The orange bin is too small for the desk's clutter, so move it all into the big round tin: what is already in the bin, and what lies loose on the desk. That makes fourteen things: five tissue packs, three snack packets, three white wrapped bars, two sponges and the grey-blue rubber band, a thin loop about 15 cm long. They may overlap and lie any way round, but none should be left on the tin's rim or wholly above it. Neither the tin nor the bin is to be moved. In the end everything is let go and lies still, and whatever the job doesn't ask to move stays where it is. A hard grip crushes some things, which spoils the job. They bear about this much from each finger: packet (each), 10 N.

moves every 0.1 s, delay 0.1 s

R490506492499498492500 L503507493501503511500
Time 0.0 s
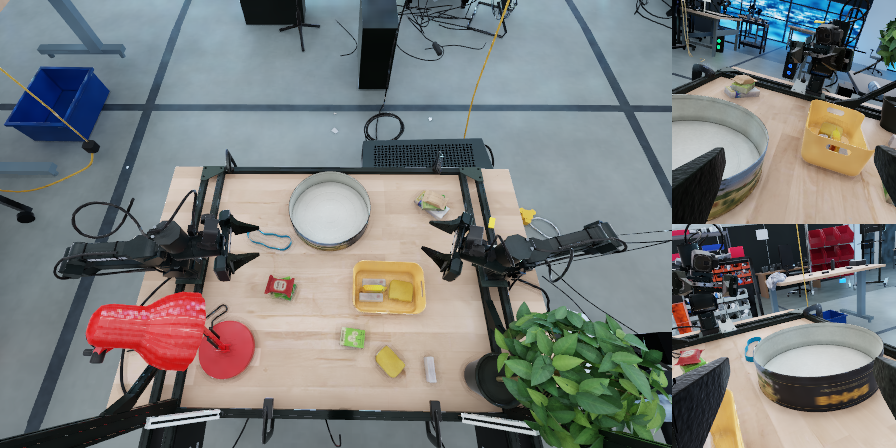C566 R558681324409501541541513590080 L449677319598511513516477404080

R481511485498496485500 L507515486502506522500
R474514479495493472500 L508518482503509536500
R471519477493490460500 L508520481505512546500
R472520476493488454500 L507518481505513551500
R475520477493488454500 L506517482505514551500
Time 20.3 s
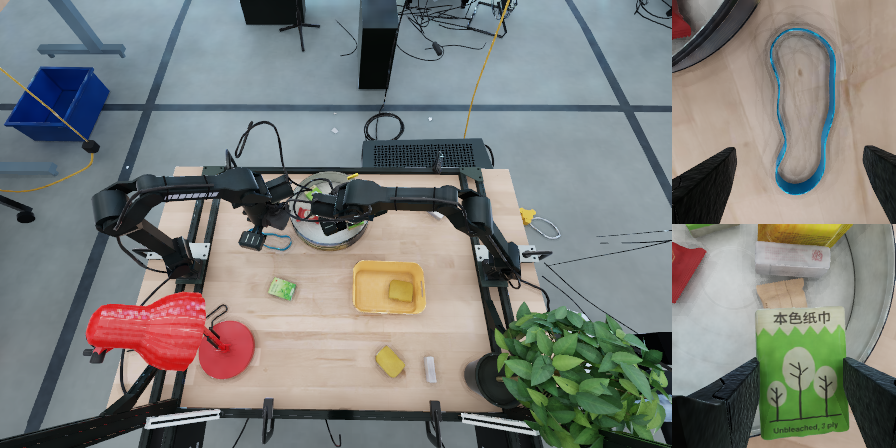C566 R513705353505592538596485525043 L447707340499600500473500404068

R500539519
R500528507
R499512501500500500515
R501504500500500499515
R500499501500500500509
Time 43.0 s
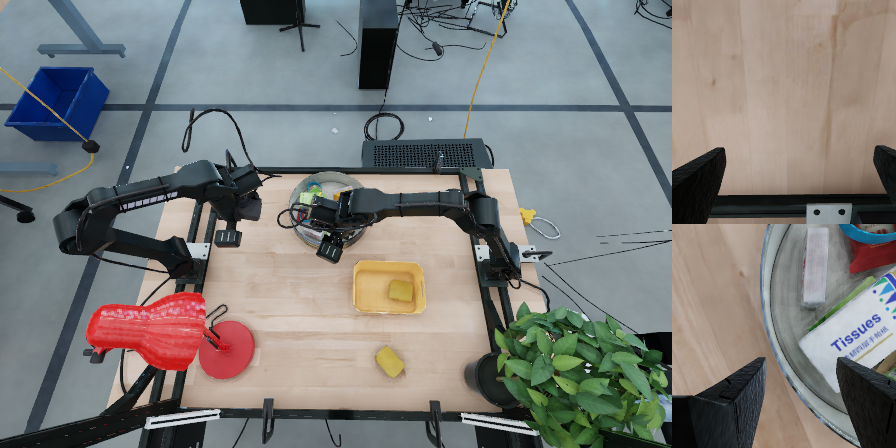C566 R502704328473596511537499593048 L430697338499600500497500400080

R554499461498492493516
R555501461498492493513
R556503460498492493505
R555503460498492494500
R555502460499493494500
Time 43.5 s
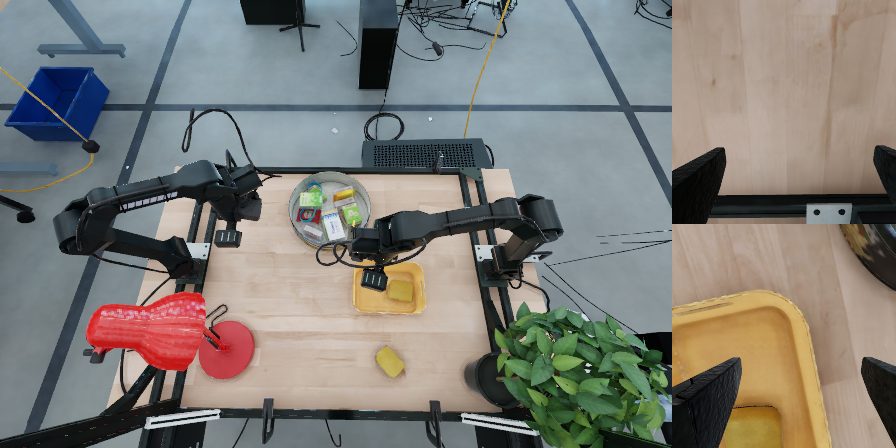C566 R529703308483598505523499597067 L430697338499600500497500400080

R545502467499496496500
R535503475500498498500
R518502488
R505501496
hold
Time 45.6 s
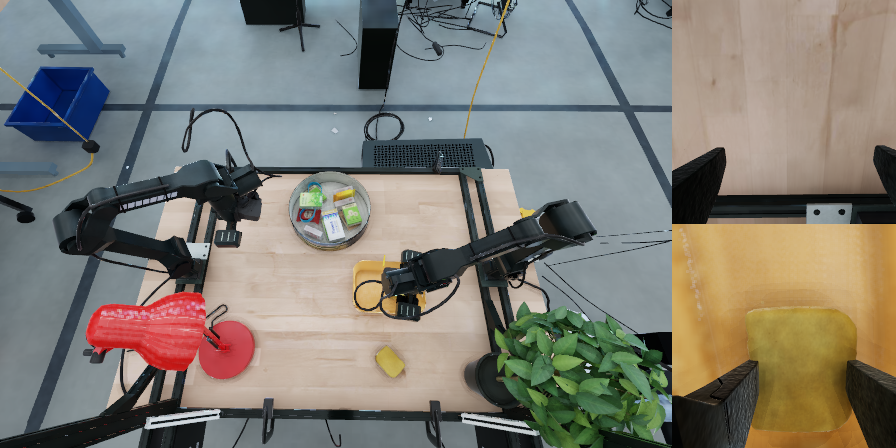C566 R546717295486599504521499598045 L430697338499600500497500400080

R494459509
R492465513
R494481508
R498494502
hold
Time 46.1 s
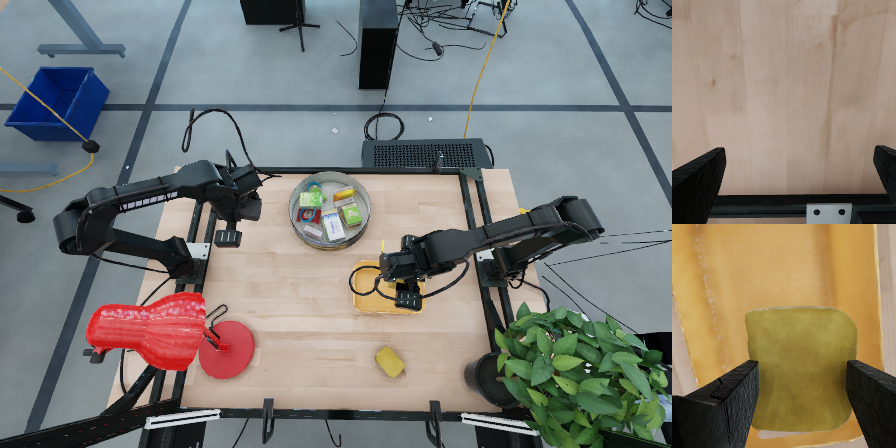C566 R544703299486599504520499598045 L430697338499600500497500400080

hold
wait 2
R489492511499504501490
R479485522499507501490
R463485539499519502490
R453491550498528503490
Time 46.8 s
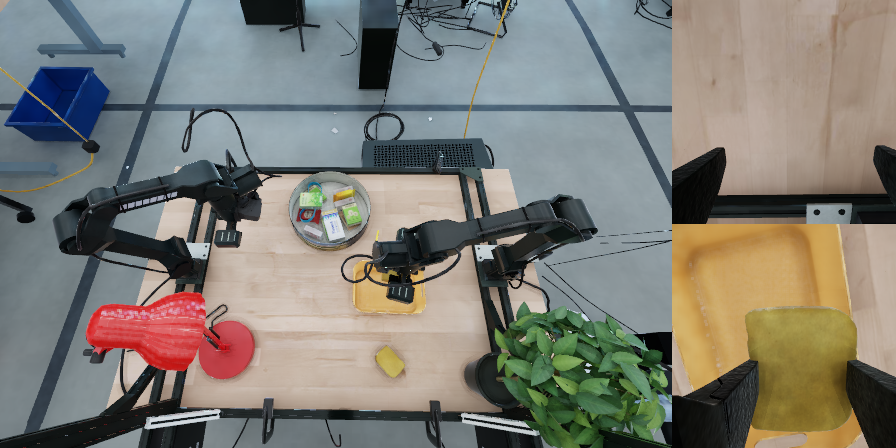C566 R536699307485599504531501595045 L430697338499600500497500400080

R447495556498537504490
R446496555498540504490
R448501554499539504490
R448505555500537505490
R453515549500528504490
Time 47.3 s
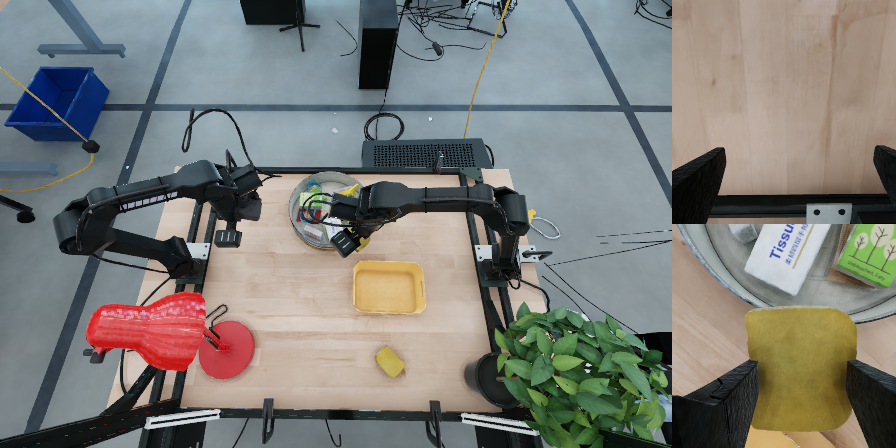C566 R509699335483598514583506555045 L430697338499600500497500400080

R459522542500520502490
R476523525500510501490
R490520511500503500490
R497512502500500500523
R499504501500500500523
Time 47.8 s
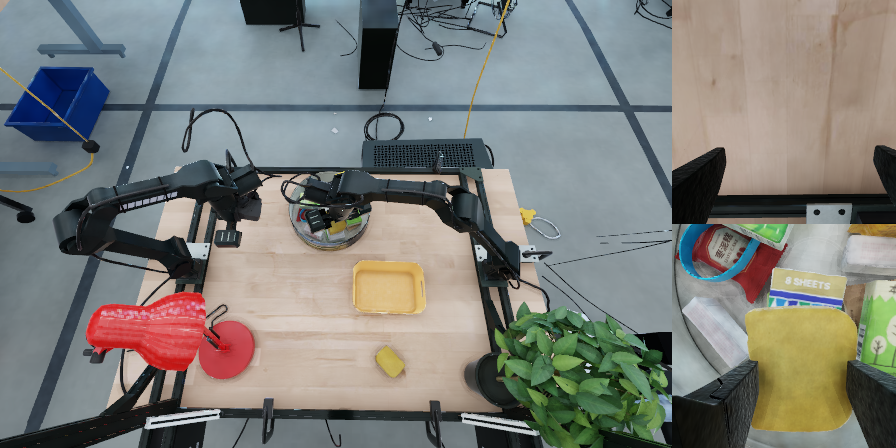C566 R499709347485597517592508539046 L430697338499600500497500400080

R500500500500500500519
hold
hold
hold
R505491487
R509483475500499500500
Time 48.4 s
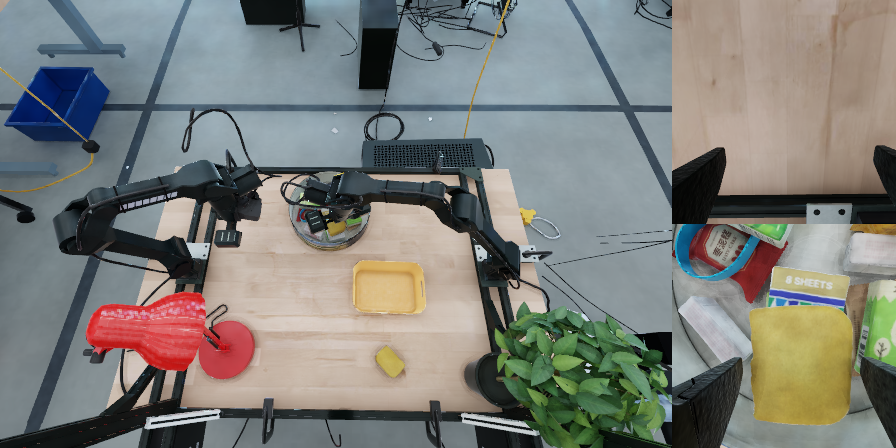C566 R499709346485597517592508540066 L430697338499600500497500400080

R517484453498496498500
R523490438497493497500
R527497430497491496500
R527499430497490496500
R526500431496490495500
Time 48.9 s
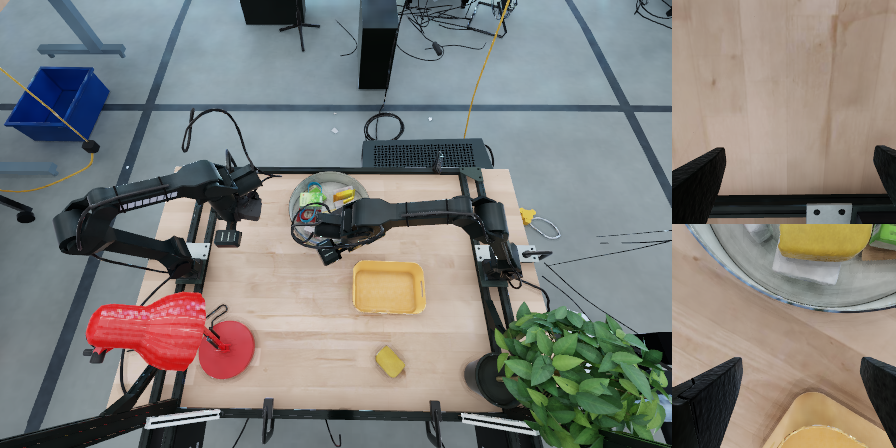C566 R509703316487599511586505550066 L430697338499600500497500400080

R526501431496489495500
R527501431496489495505
R527501431497489495505
R526501432497489495500
R526502432498489495500
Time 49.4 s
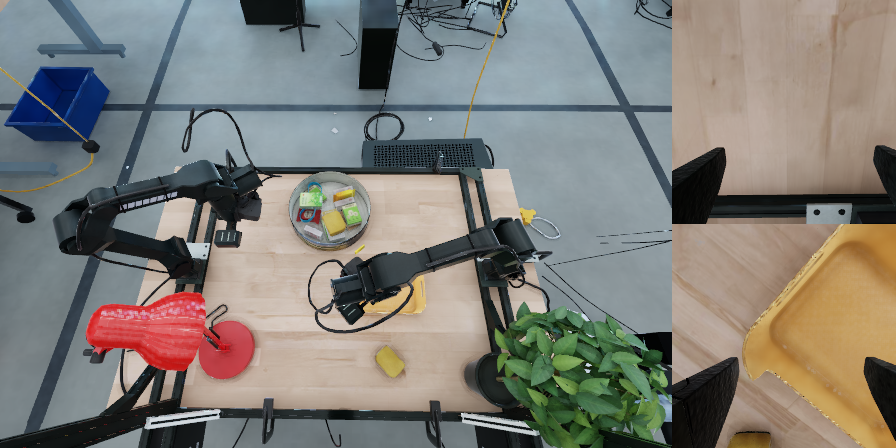C566 R522703281494600504575502566070 L430697338499600500497500400080

R526503431498491495500
R527505431498492495500
R521509445499495497500
R516512459499497498500
R507508481
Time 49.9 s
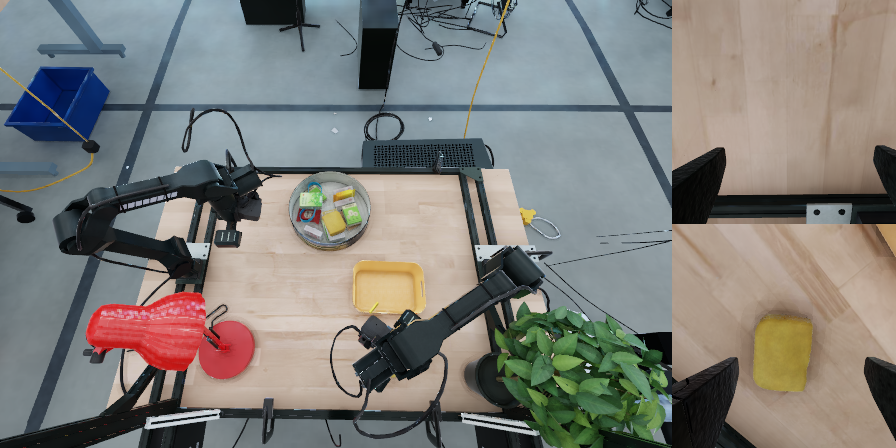C566 R533706251500600501567499574070 L430697338499600500497500400080

R502503494
R499500500
hold
hold
hold
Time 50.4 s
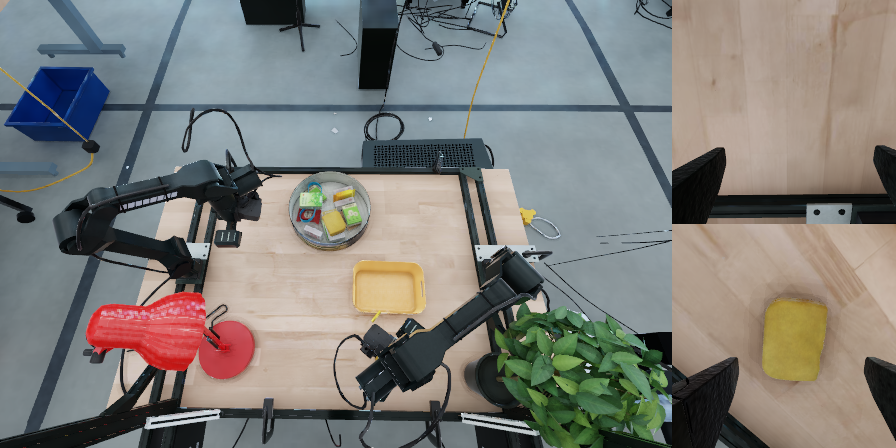C566 R533707249500600500567500574070 L430697338499600500497500400080

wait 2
R502514496500503500500
R504527492500507500500
R504539493501508500500
R502543496500507500500
R501533499500504500500
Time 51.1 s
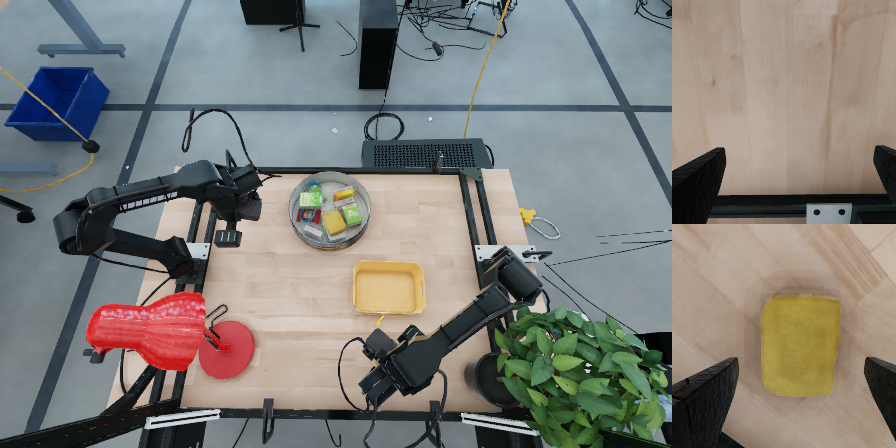C566 R535720247500600501574499568070 L430697338499600500497500400080

R500521500
R500509500500500500472
R500503500500500500472
R500500500500500500468
R500500499500500500482
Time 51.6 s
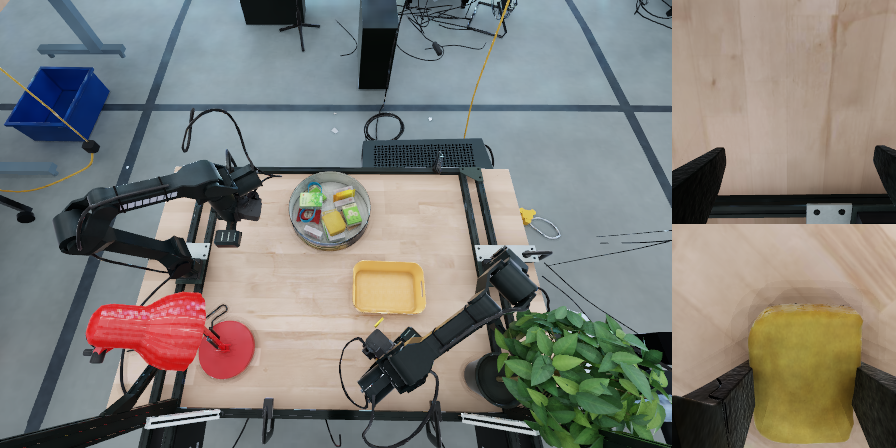C566 R535726247500600501574499567040 L430697338499600500497500400080

R499492500500500500461
R499485501500501500461
R498468506500500500461
R497454511
R494457519
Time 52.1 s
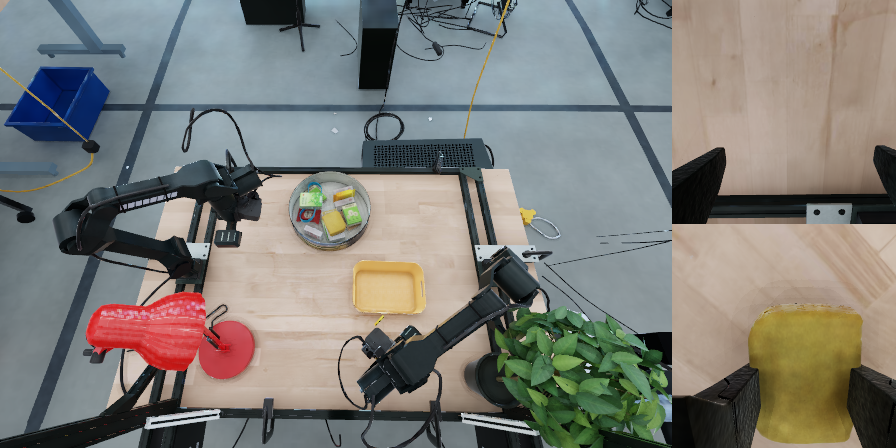C566 R533714249500600501575499566040 L430697338499600500497500400080

R492467524
R494484516
R499495505
hold
hold
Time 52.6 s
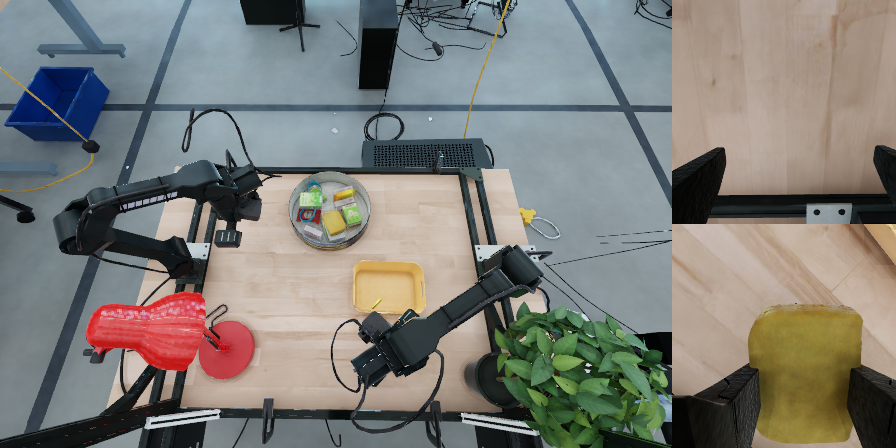C566 R532706255500600501574499567040 L430697338499600500497500400080

hold
hold
R498494515
R494487529500502501490
R490488551500505501490
R488492565501507500490
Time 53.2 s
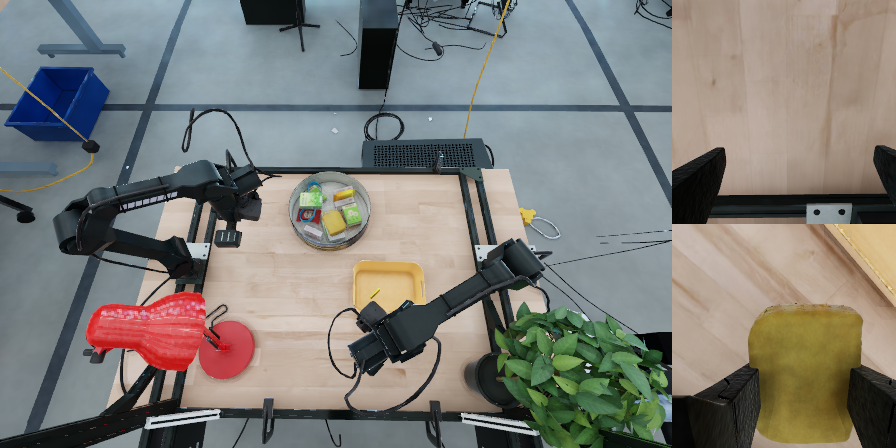C566 R530703266500600501577500564040 L430697338499600500497500400080

R487496573501508500490
R486497571500508500490
R487499570500510500490
R486499571500511501490
R487499571500510501490
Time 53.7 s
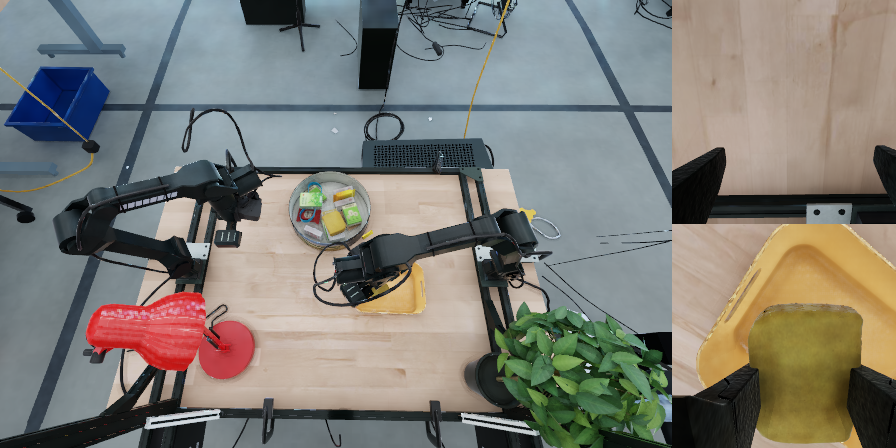C566 R523701306500600501587500549040 L430697338499600500497500400080

R486499571501510501490
R486499571501510500490
R487498571500510500490
R487500572500509501490
R486502572501508502490
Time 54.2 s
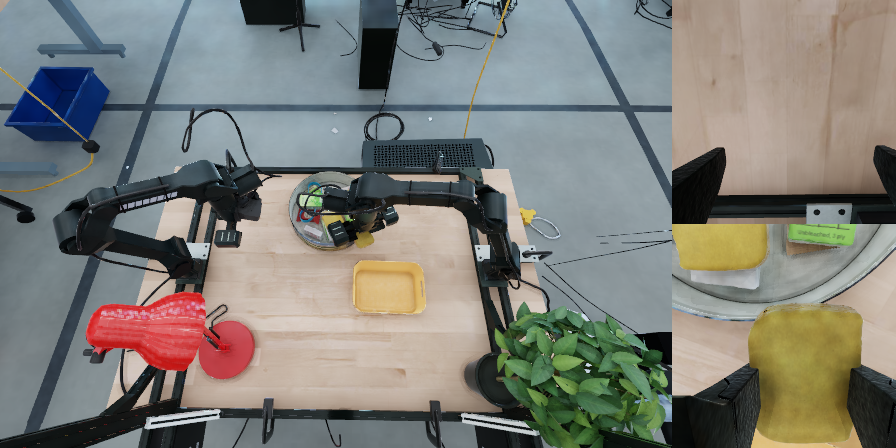C566 R517701339500600501594500534040 L430697338499600500497500400080

R488516558501505502490
R491529544501503501490
R495529523500501499490
R497521510
R499511501500499499523
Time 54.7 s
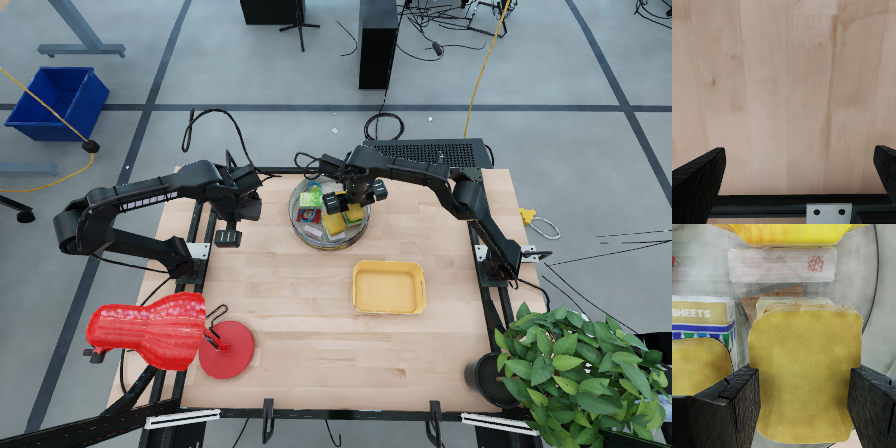C566 R514712357499600502596500529040 L430697338499600500497500400080

R499503500500500500523
R499500500500500500520
hold
hold
hold
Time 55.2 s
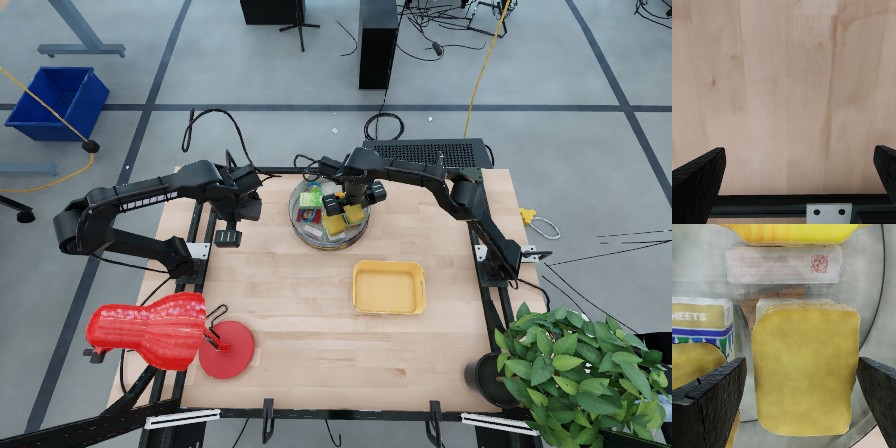C566 R514713357499600502596500529061 L430697338499600500497500400080

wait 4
R504485499
R507469497501500501500
R529470487500500501512
R550479478499500499512
R561488473499500499513
R562489472500500500507
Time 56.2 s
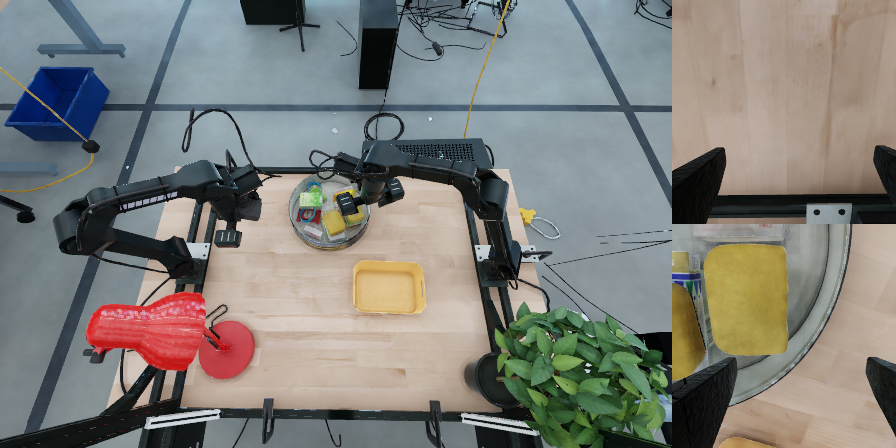C566 R531701349500600501596499529075 L430697338499600500497500400080

R551491476
R539493482
R521496491
R507499497
hold
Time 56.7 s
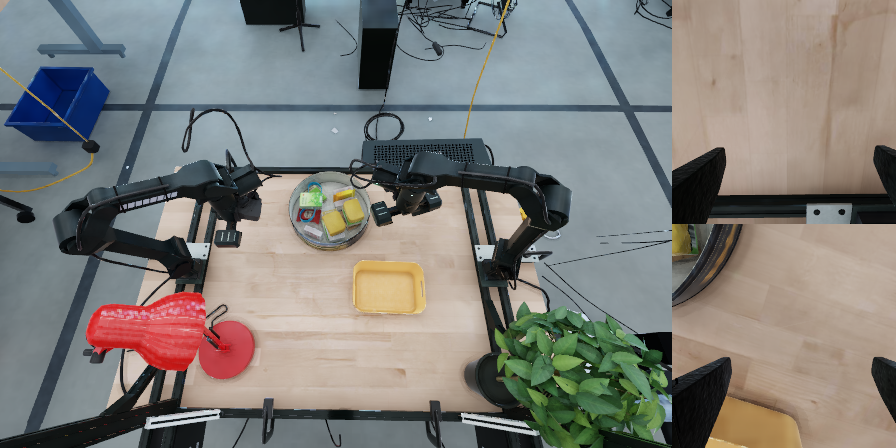C566 R547698342499600502596500530078 L430697338499600500497500400080

hold
hold
hold
hold
hold
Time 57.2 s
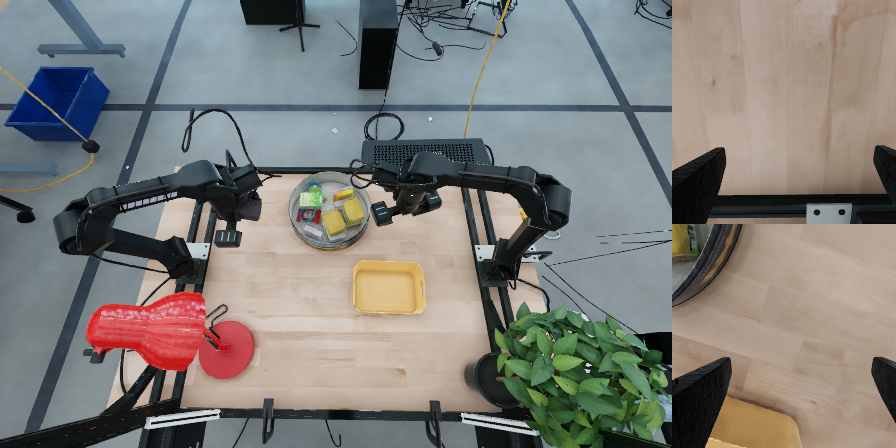C566 R547698342499600502596500530078 L430697338499600500497500400080

hold
hold
hold
hold
hold
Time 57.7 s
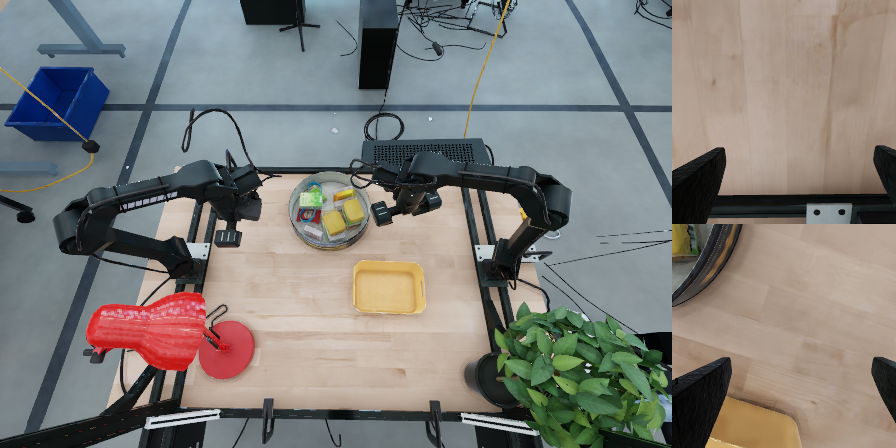C566 R547698342499600502596500530078 L430697338499600500497500400080

hold
hold
hold
hold
hold
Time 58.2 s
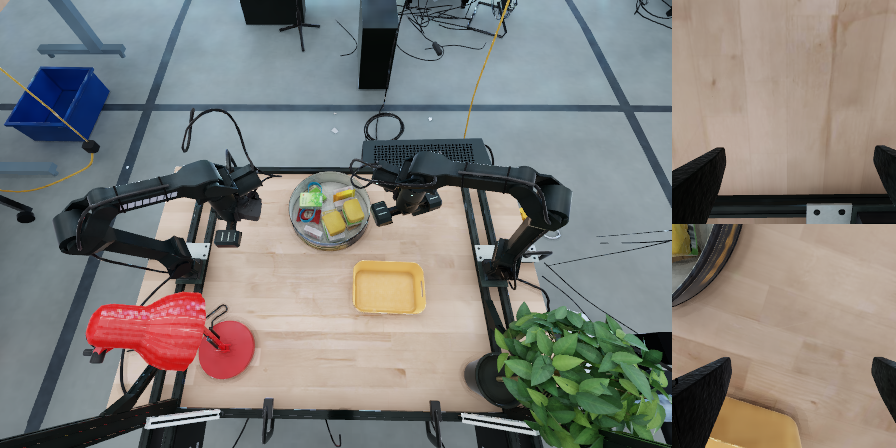C566 R547698342499600502596500530078 L430697338499600500497500400080

done
